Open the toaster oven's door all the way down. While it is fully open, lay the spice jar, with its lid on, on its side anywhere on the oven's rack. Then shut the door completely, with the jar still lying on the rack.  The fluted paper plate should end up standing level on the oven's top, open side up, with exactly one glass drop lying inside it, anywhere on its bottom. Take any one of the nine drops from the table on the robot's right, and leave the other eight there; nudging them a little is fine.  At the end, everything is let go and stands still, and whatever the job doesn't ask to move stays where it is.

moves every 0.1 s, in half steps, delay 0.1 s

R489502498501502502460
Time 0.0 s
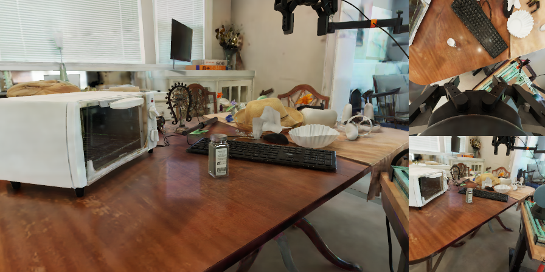C513 R554480398503600498592498540085

R476502498499504503460
R441506493501510508460
R410510488499514511490
R363514483499522517467
R328518478499526523481
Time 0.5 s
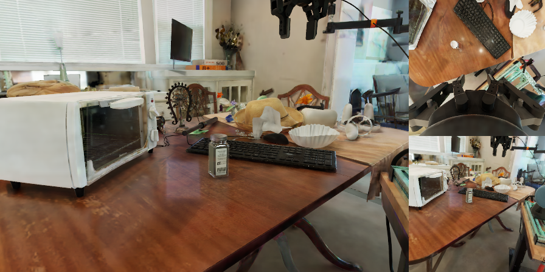C513 R548480398500600498593501537052

R299522473499532528495
R281524471498534530495
R270526468498536530500
R265526467498536530500
R261526467498538532500
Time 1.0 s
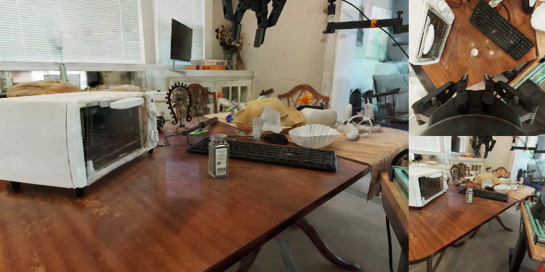C513 R519483395486599500597514521040

R261526467498538532500
R261530467498536530500
R261534467498536530500
R267546471498534530500
R272556474498536530500
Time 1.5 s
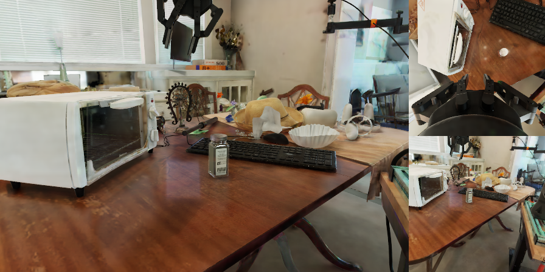C513 R483487391470595503595530502040

R298570482498534530500
R320582487497534528500
R358586493498530526500
R389586497499528522500
R424572500499520517500
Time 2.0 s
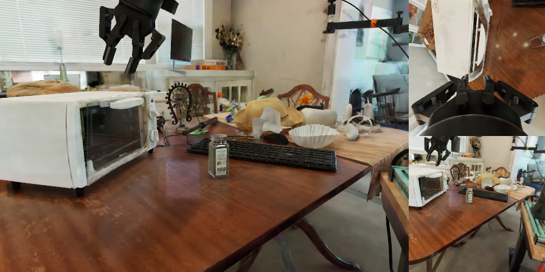C513 R454496389457590509588544486040

R448558501500516513500
R468540500498510507500
R483528499499506504500
R493520498
R499516496
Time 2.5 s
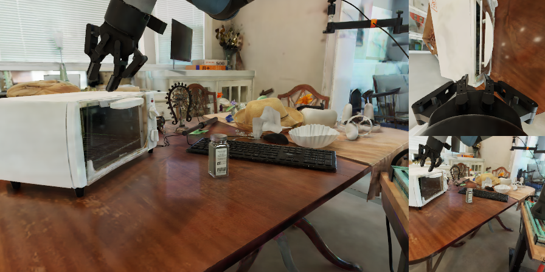C513 R446503389451586512584550479040

R501514497
R501512497
R501510497
R501508497
R501504497
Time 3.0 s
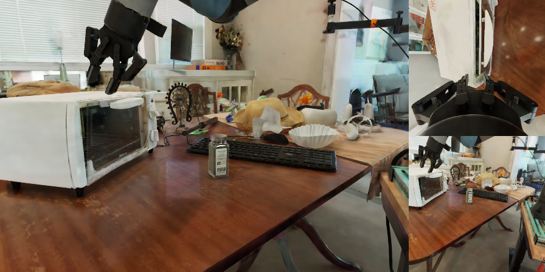C513 R445504389451586513583551478040

hold
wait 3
R502508499
R504518499
R506534498
R508550497
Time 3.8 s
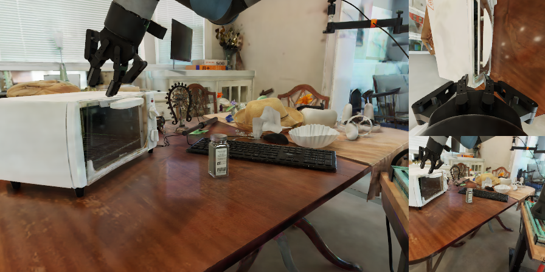C513 R446506389451587513584550478040

R509552495
R509550495
R509546497
R508542497
R516532497
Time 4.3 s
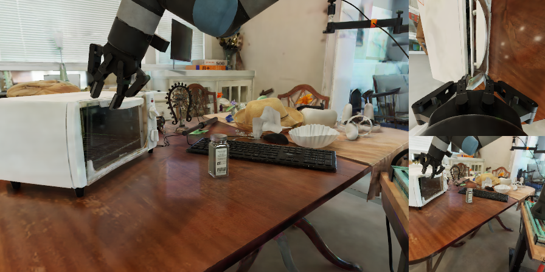C513 R447513388451586513584550478040

R523524494
R547524488
R568524483501500502500
R588532479502500506500
R600540477503500508500
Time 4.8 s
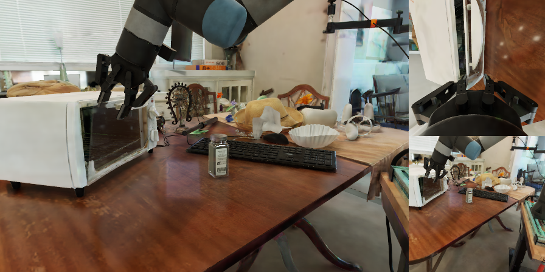C513 R452518386452587513584550478040

R600554479504500511500
R599566479503500514500
R587580481503500514500
R577590485503500514500
R567600486503500516500
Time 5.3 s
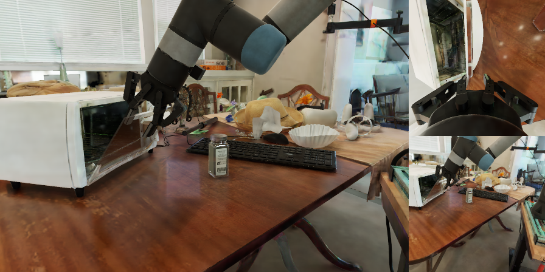C513 R466527383447584514581555479040

R559606488503500516500
R550606492503500514500
R542604494504500513500
R530592496504500511500
R523584499503500509500
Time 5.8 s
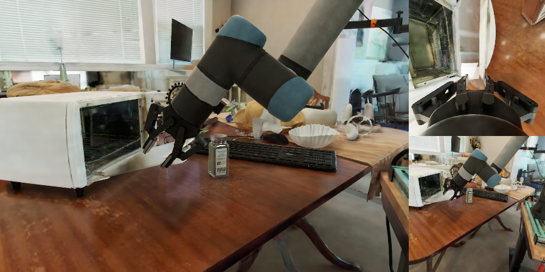C513 R475543380441579515577561480040

R515566499503500508500
R509552501502500506500
R505532503
R503520503
R501510504
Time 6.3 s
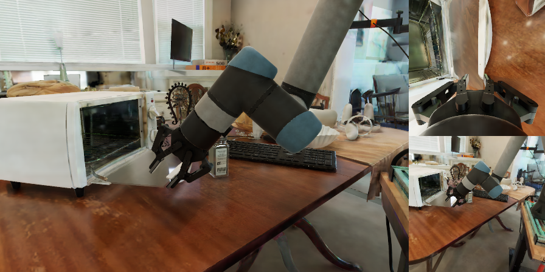C513 R477553380438577516575564481040

R501504504
R499502504
R499500504
R499500504
hold
hold
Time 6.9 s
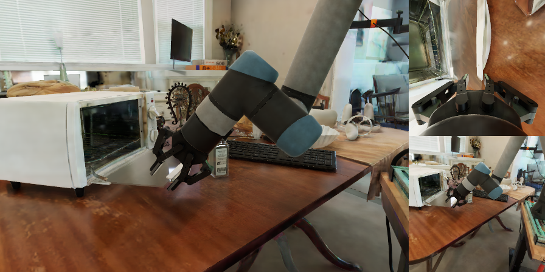C513 R477554380438577516574564481040

hold
hold
hold
R508492497500500500535
R513484496500500500535
R530458494497498499535
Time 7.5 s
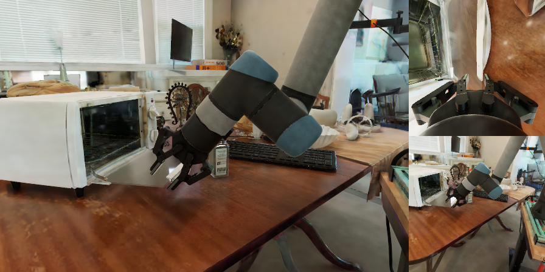C513 R478553380438577516574564481040

R542434494497496497535
R546406506489484485522
R547388516483472474509
R546384535475460462500
R547384552468450454500
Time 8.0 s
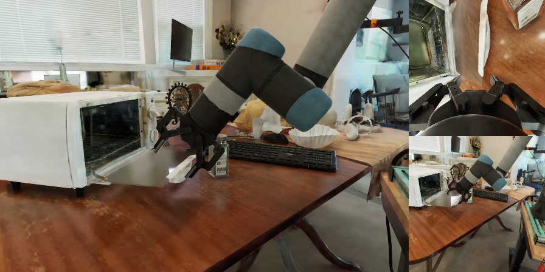C513 R483544381442581510579559483075

R551398576464446449500
R557410593461444446500
R564430614461444446500
R571448628461442446500
R573462634461444448500
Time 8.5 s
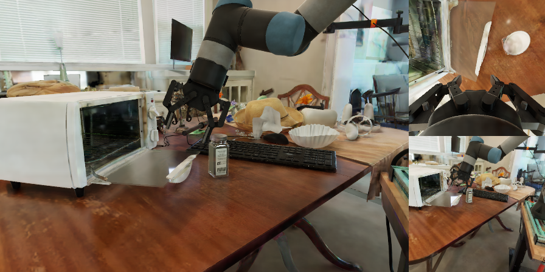C513 R490532393467593482594533499075

R573476636462446450500
R568484625465450453500
R560490615469456458500
R552492597473462465500
R543494583477468470500
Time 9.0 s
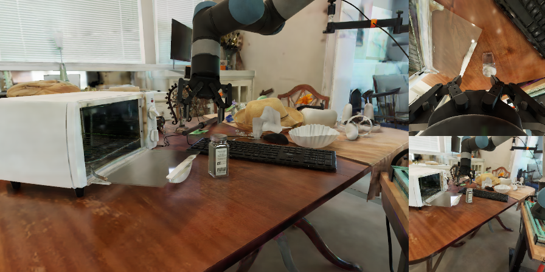C513 R500528412499592460597510521075

R531496561483476476500
R524496547488482483500
R514498529492488488500
R510498518496494493500
R505498509
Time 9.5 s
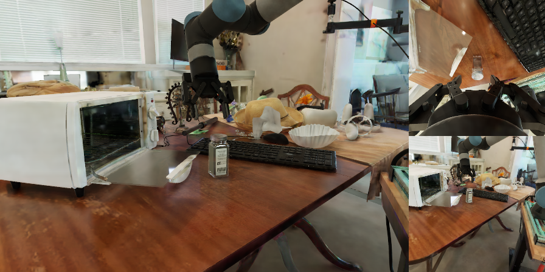C513 R505528421515587453595501532075

R502498506
hold
hold
hold
hold
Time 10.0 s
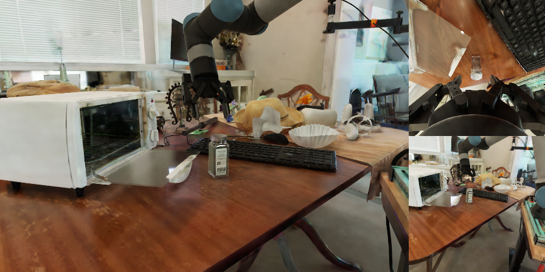C513 R505528422516586452594500533075

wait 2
R503510495
R503518491
R509544478
R514566466500498500500
R516584454
R518594447
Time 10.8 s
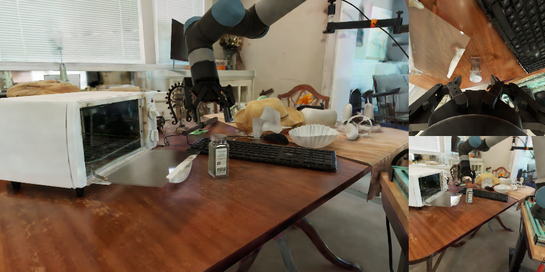C513 R506532420517587453594500533075

R517590450
R516582453
R512564460
R508550468
R505532477
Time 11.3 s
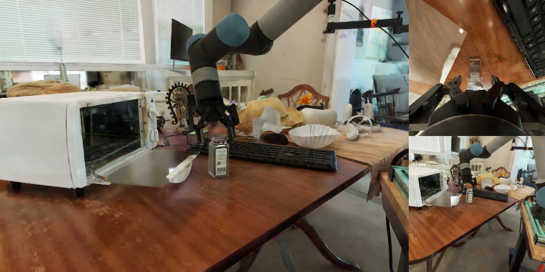C513 R508544414517587453594500534075

R502520482
R502512487
R501506489
R499504492
R499504492
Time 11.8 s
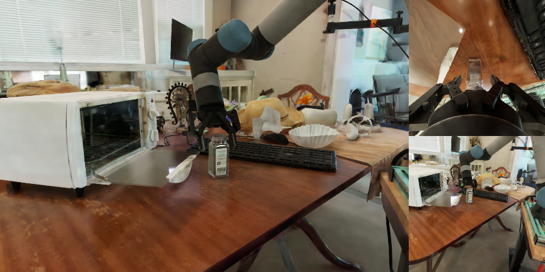C513 R509547413517587453594500534075

R499502492
R500502494
hold
hold
hold
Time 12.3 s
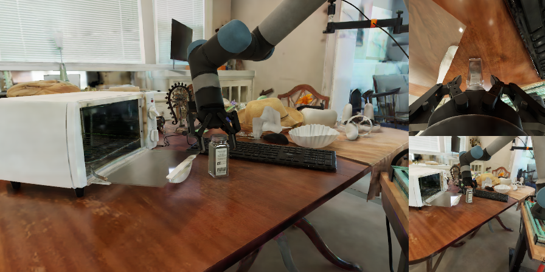C513 R509547412517586453594500534075

hold
hold
R499498503500498500460
R499498503500498500460
R499498503500498500460
hold
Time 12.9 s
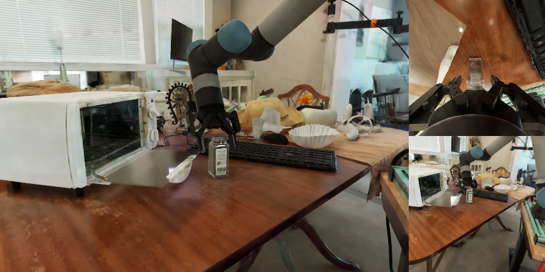C513 R509547412517586453594500534069

R501498502500500500460
R501498502500500500460
R500488500500500500460
R500478500500500500460
R498444501500500500460
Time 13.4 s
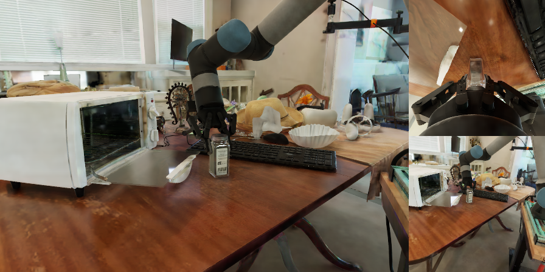C513 R509547412517586453594500534040

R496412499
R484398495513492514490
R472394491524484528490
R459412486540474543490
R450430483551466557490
